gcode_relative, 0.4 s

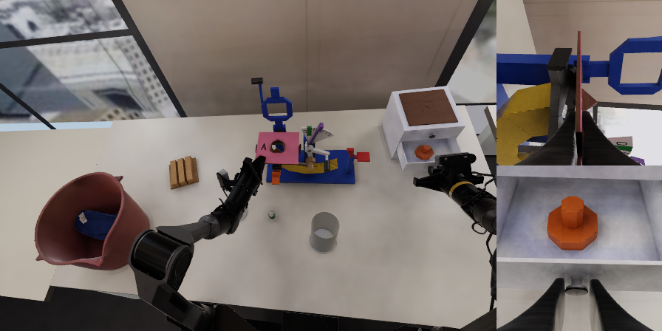R 455 -358 90, 79 7 -61, 9 -100 0, 15. L 433 149 177, 93 -34 -13, 13 -5 99, 4. Camera -6 1 892, 50 22 -84, 12 -98 -18

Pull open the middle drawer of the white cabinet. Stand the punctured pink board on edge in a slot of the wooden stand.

T1 G91 G1 X-17.5 Y-1.6 Z1.0 A0.0 B0.0 C0.0 S0.0
T2 G91 G1 X-0.4 Y-1.0 Z0.6 A-0.1 B0.1 C0.1 S0.0
